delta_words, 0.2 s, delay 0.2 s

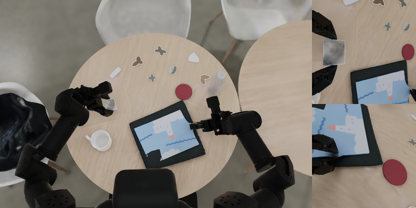R 171 1378 348, -50 85 18, 84 43 33, 9. L -236 1304 432, 40 91 13, 30 0 -95, 63. Camera 1427, -1 95 32, 100 1 0

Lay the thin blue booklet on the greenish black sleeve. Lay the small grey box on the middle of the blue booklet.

R down 2 near 2 tipaway 0 close 9 L right 0 tipaway 0 close 41
